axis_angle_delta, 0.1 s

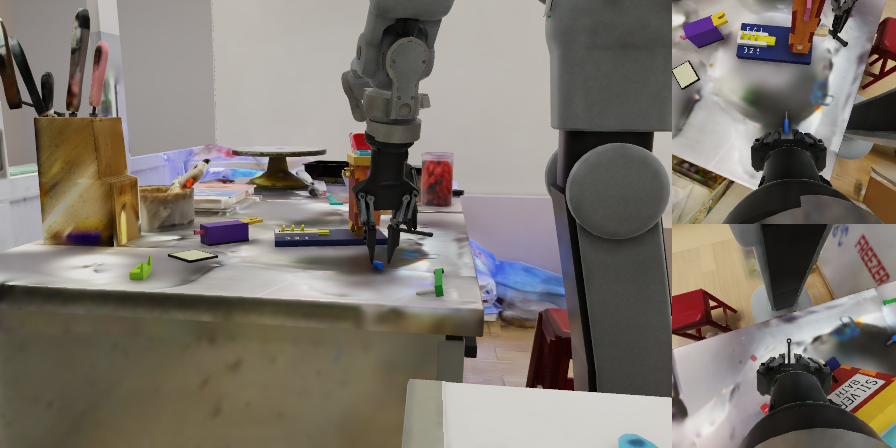R 314 -97 20, -27 8 -96, 31 95 -1, 22. L 347 194 22, 8 -20 -98, -93 -36 0, 24. Camera 256 1110 236, 17 -97 -18, -99 -17 0

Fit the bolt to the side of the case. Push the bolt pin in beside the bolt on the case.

right position: -0.1 0.0 -0.4; rotation: -0.33 0.81 0.49 0.1; gripper: 2.1
left position: 0.1 -0.1 -0.4; rotation: -0.92 -0.21 -0.34 0.1
